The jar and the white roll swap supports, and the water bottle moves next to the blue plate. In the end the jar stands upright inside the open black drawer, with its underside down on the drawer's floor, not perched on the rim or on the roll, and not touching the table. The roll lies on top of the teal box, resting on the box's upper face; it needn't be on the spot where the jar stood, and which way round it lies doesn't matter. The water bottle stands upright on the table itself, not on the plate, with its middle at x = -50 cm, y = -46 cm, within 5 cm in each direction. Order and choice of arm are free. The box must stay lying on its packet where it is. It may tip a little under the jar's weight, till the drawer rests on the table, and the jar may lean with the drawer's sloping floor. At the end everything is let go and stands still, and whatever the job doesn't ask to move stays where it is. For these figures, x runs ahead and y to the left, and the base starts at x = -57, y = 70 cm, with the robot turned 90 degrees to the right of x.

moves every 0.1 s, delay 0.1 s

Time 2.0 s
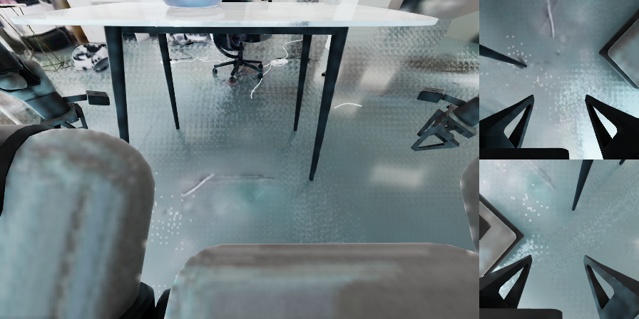C545 R626572341472593524572504569089e614502247 L393571335507600506562500421089e410505247

R509457484506505503500 L492465480
R506473488504504502500 L496479485
R505483492502502501500 L497488490
R503492496 L499496494
R503497497 L500500496
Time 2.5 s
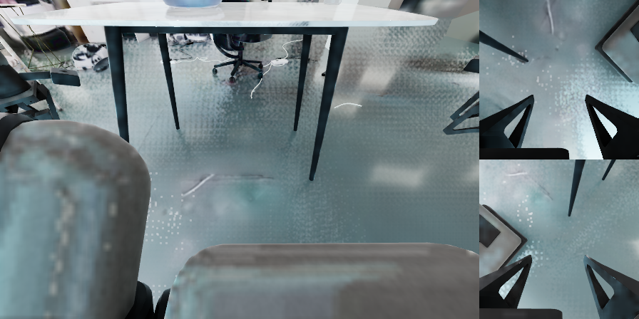C545 R628557336470590532575502566089e609493239 L390557328506600506562501421089e414495240

R503499498 L500502497
R503498498 L500501498
R503498498 L500501498
R503498499
R502498499
R501499499
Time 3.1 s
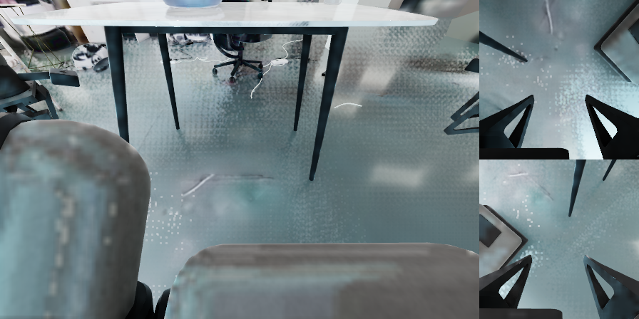C545 R628557336470590532576502566089e608493239 L390557328507600506562500421089e415495240

hold
hold
R500493500e500493500 L500493500e500493500
R500486500e500486500 L500486500e500486500
R501483500e502481500 L498484499e499482500
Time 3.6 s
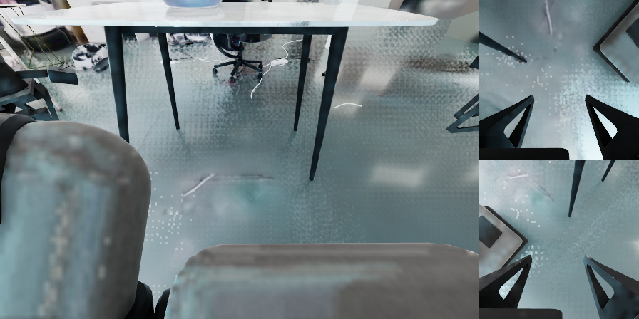C545 R628554336470589533576502565089e608491238 L390555328507600506562501421089e415494240

R500481500e503478500 L499484499e497479500
R500480500e502478501 L501477503e498478501
R501480500e502478500 L500478501e498478500
R500480500e503476500 L500482499e497477500
R500478501e502476500 L502478503e498478501
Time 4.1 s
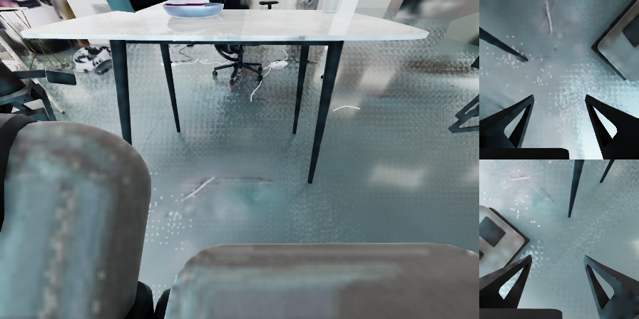C546 R631559337469589533576502565089e610495240 L392560330507600505562500421089e417498242

R500479501e503477500 L499479501e498478500
R500481499e503476500 L499483498e497477500
R500480500e503477500 L501478503e497477501
R500479501e503477500 L500479501e497478500
R500481499e504476500 L500483499e496477500
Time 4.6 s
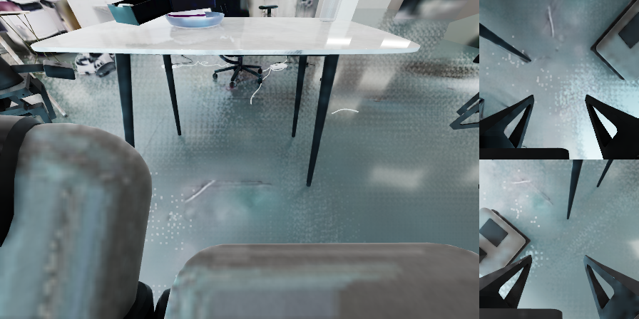C545 R631556339470589533576502564089e609493242 L393557333507600506561501421089e418496245

R500479500e503476500 L502478503e497477501
R500480500e503477500 L500478501e497477500
R500480500e504475500 L499482498e496476500
R500479500e503476500 L501478503e496477501
R500476502e502476500 L501476504e498477501
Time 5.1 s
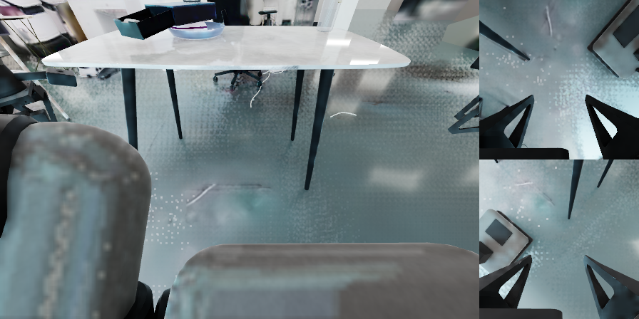C546 R634560339469589532576503565089e614496242 L396561330507600505562499422089e422498243

R501479500e503477500 L499480501e497478500
R500479500e503476500 L499484498e496478500
R500479500e503476500 L502477503e497477500
R500480501e503477500 L500478502e497477500
R500481499e504476500 L499482499e496477500
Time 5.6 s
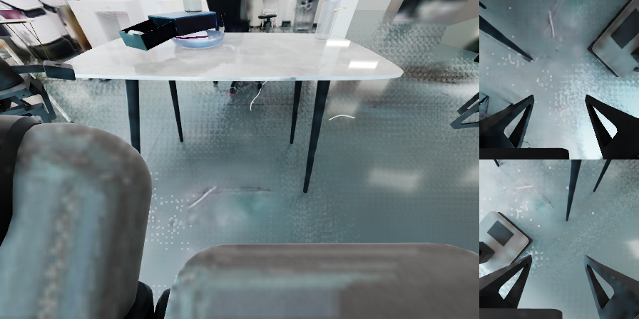C545 R631555341470589533576501565089e610493244 L393557332507600506562500422089e418496245

R500479500e503476500 L500479502e497477500
R500480501e504477500 L500479501e497477500
R500480500e504475500 L500482499e496476500
R500480500e503476500 L501478503e496477500
R500476502e502476500 L501476504e498477500
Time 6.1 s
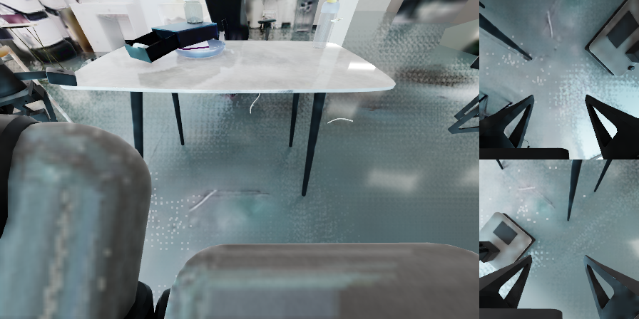C545 R631559341469589532575503566089e610495244 L392560331507600505562499422089e418497245

R501479501e503477500 L499480501e497478500
R500480499e503476500 L499484498e497477500
R500480499e503477500 L501477503e497477500
R501480500e503477500 L499478502e497478500
R500480500e504476500 L499482499e496477500
